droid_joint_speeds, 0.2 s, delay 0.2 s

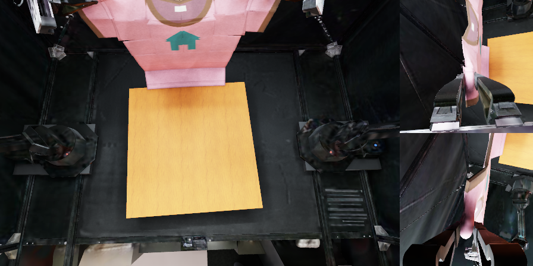R joints -40 -17 -17 17 70 -41, 208 -132 502, 28 78 -56, -93 8 -36, 13. L joints 46 -30 -5 -17 70 44, 185 209 502, 37 -74 -56, -91 -19 -36, 11. Camera -200 5 840, 30 -1 -95, -2 -100 1

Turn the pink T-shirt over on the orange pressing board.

[-0.14, 0.27, -0.45, 0.09, 0.20, -0.03, 1.00, 0.14, 0.19, -0.27, -0.09, 0.11, 0.08, 1.00]
